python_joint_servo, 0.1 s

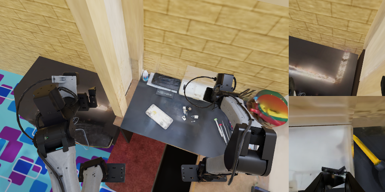R joints -10 91 52 -23 4 7, 362 -307 57, 46 -15 -88, -32 -95 0, 24. L joints 18 52 65 -48 15 9, 274 271 300, 83 -1 -55, 0 -100 1, 98. Camera -12 33 868, 42 1 -91, 0 -100 -1
right.servo_j([-0.176, 1.594, 0.916, -0.393, 0.066, 0.131])
right.gripper.move(0.024)
left.servo_j([0.308, 0.903, 1.131, -0.841, 0.262, 0.160])
left.gripper.move(0.098)

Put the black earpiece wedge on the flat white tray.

right.servo_j([-0.171, 1.606, 0.905, -0.359, 0.080, 0.138])
right.gripper.move(0.019)
